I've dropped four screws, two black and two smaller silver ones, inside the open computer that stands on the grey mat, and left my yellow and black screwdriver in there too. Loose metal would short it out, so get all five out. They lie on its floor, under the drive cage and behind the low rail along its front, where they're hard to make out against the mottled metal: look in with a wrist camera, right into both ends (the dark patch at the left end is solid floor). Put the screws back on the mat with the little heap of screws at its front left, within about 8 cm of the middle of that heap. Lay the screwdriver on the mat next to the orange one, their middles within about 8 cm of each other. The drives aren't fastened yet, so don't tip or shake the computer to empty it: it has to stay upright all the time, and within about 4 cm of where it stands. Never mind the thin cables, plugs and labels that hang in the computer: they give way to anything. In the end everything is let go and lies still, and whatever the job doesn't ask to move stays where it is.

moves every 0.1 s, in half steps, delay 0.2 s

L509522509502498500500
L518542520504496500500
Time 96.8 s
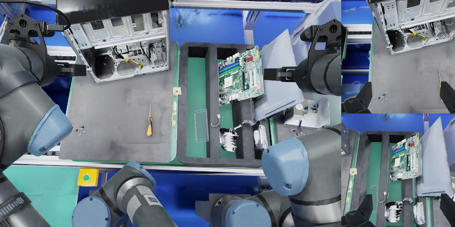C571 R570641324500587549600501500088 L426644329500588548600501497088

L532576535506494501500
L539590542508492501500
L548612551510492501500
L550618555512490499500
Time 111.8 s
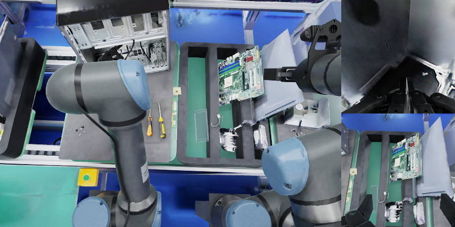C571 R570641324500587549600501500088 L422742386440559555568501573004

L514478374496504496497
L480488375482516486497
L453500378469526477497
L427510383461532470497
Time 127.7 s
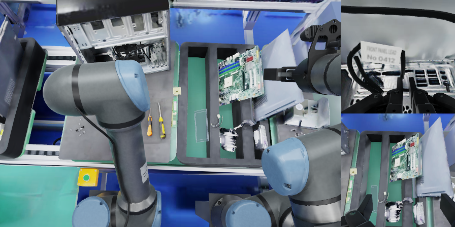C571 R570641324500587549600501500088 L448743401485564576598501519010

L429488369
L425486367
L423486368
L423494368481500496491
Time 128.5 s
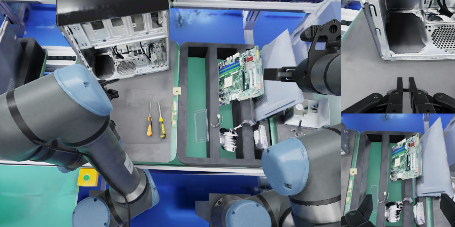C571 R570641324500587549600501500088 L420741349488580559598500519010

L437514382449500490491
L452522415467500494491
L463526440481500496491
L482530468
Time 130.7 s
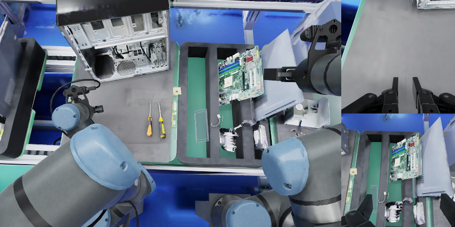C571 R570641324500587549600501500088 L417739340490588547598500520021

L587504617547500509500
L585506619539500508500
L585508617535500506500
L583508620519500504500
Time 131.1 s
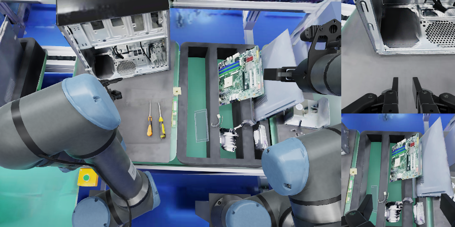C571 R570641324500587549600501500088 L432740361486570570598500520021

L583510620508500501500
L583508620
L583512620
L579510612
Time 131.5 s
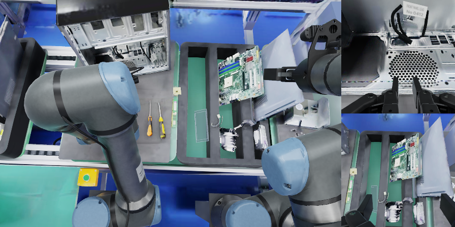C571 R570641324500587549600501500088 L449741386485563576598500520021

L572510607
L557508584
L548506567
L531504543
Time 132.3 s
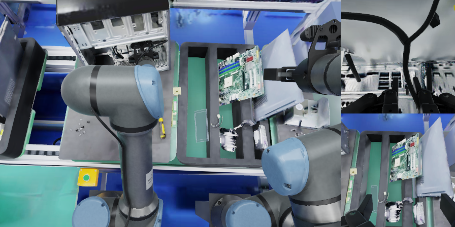C571 R570641324500587549600501500088 L465743409485563576598500520021

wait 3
L498510504
L497518508
L497520506
L498514504
L500506500
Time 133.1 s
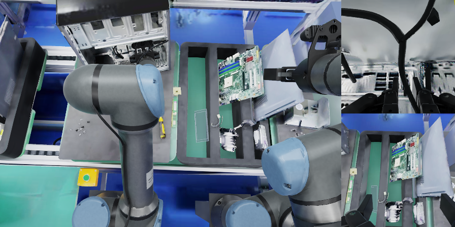C571 R570641324500587549600501500088 L465746410485563576598500520021

hold
hold
hold
L500500500500500500480
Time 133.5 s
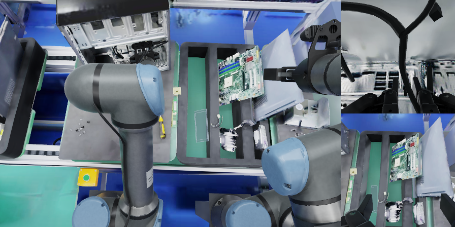C571 R570641324500587549600501500088 L465746410485563576598500520021

L502502500500500500480
L500502500500500500482
L500502500500500500494
L500502500500500500494
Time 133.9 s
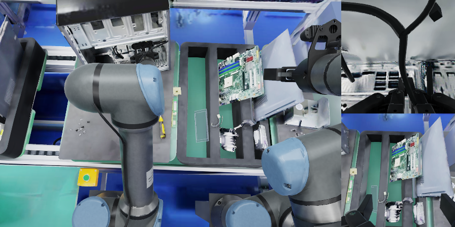C571 R570641324500587549600501500088 L465746410485563576598500520007

L500502500500500500494
L500494500
L500486500
L500480500
L500478500
L500486500
L500492500
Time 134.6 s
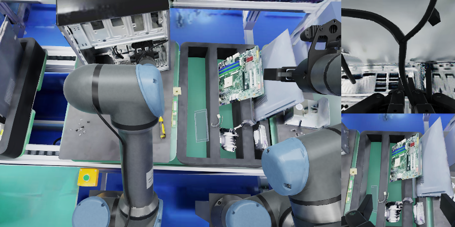C571 R570641324500587549600501500088 L465744410485563576598500520007

hold
hold
hold
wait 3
L482500480
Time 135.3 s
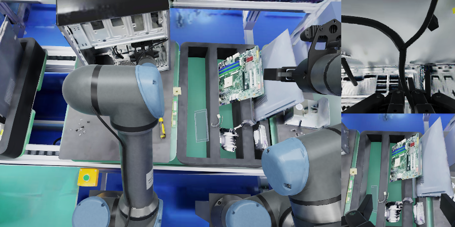C571 R570641324500587549600501500088 L465743410485563576598500520007

L466498462
L438494432
L427492419
L411492401
L406492398
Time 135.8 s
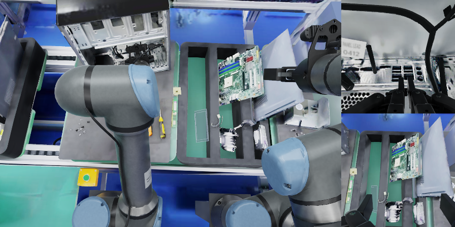C571 R570641324500587549600501500088 L454742398485563576598500520007

L404492394
L404490394
L404490394
L402488394
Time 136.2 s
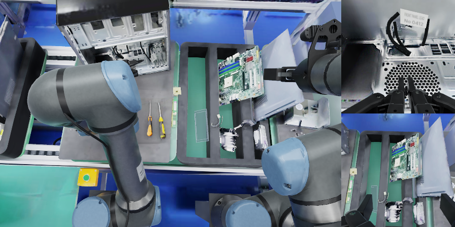C571 R570641324500587549600501500088 L437741378485563576598500520007

L404494394488500499494
L404498392477500496494
L406504392463500492494
L404508392459500490494
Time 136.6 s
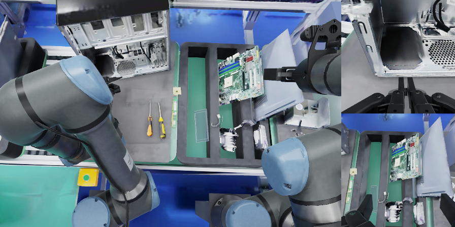C571 R570641324500587549600501500088 L420740359486570569598500520007

L404508392455500491494
L403510390455500491494
L415512401457500491494
L422512414459500492494
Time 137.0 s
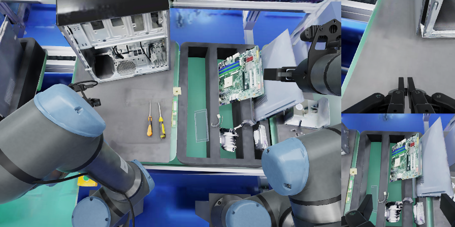C571 R570641324500587549600501500088 L405742341490586550598500520007

L443520440475502497494
L457526456488500499494
L477528476
L486522485
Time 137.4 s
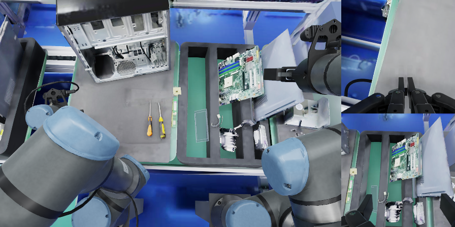C571 R570641324500587549600501500088 L393746328493594534598500520007

L495512494
L498506498
hold
hold
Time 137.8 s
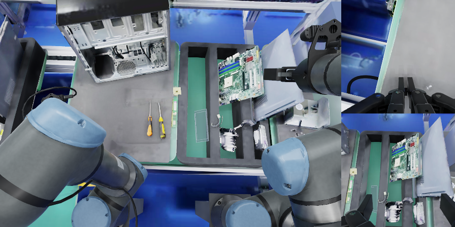C571 R570641324500587549600501500088 L392748327493594533598500520007

L500500500500502500518
L500498500500500500518
L500498500500500500518
L500496500500500500506
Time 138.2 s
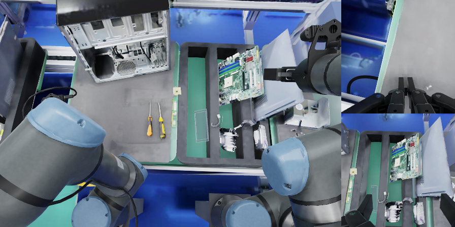C571 R570641324500587549600501500088 L392748327493594533598500519018

L502468500
L504440502
L525402507496500500500
L547388509492500499500
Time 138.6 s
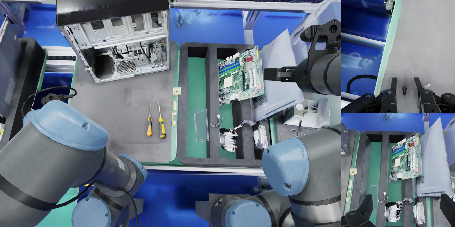C571 R570641324500587549600501500088 L393741327494594533598500519024

L580380513486500498500
L596388516484500498500
L611392518481500496500
L609392518482500498500
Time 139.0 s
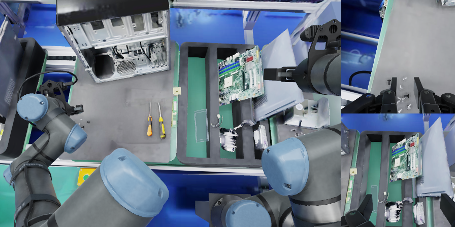C571 R570641324500587549600501500088 L407721329495597525598500519024

L609392518481500496500
L609394518482500498500
L596406516484500498500
L584418513486500498500
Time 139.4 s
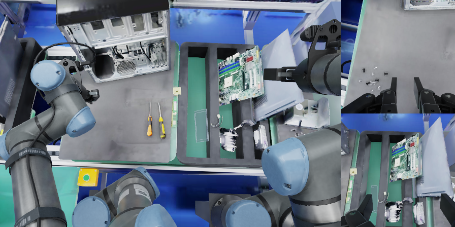C571 R570641324500587549600501500088 L424704332497599514598500519024

L557444510490500497500
L543458507492500499500
L518480502
L508490501
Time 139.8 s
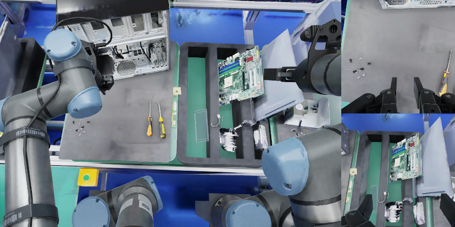C571 R570641324500587549600501500088 L437693334499600507598500519024

hold
hold
hold
hold
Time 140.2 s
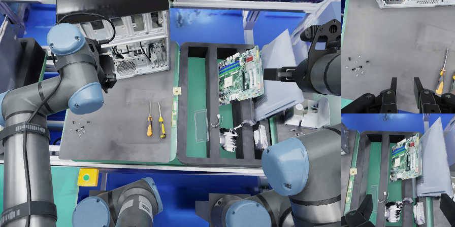C571 R570641324500587549600501500088 L438692334498600506598500519024

hold
hold
hold
hold
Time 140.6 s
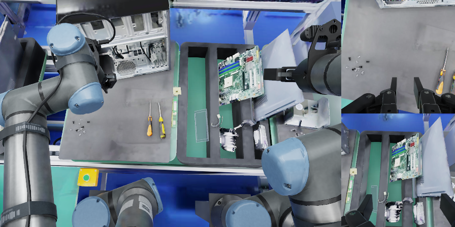C571 R570641324500587549600501500088 L438692334498600506598500519024

hold
hold
hold
hold
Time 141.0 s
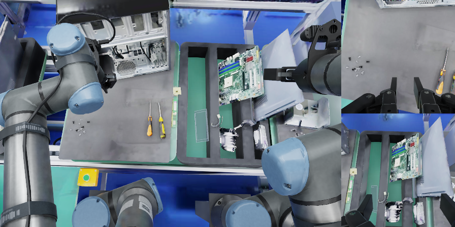C571 R570641324500587549600501500088 L438692334498600506598501519024

hold
hold
hold
hold
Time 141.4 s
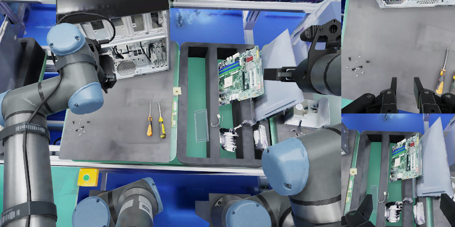C571 R570641324500587549600501500088 L438692334498600506598501519024

done
